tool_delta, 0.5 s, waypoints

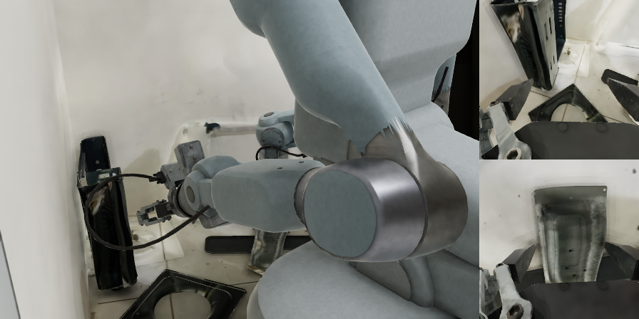R 87 759 1183, 0 100 0, 99 0 -17, 96. L -155 532 893, -42 58 70, 85 0 52, 101. Camera 762, 0 42 91, 100 0 0

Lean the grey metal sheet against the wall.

R501500500500500500480
